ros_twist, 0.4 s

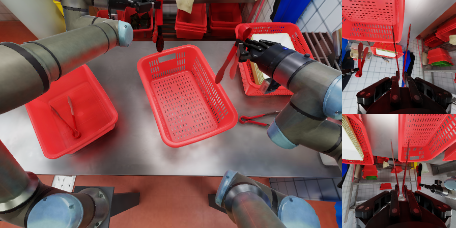R 493 -211 374, 87 35 -34, -35 93 7, 21. L 695 69 374, 30 -89 -34, 93 35 -8, 19. Camera 72 3 749, 42 2 -91, 1 -100 -1

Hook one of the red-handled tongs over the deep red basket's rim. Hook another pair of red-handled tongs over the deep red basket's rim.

right_twist: {linear: {x: 0.004, y: 0.024, z: -0.144}, angular: {x: -0.02, y: 0.06, z: 0.00}}
right_gripper: {position: 0.021}
left_twist: {linear: {x: -0.008, y: -0.016, z: -0.143}, angular: {x: 0.06, y: 0.02, z: -0.02}}
left_gripper: {position: 0.019}
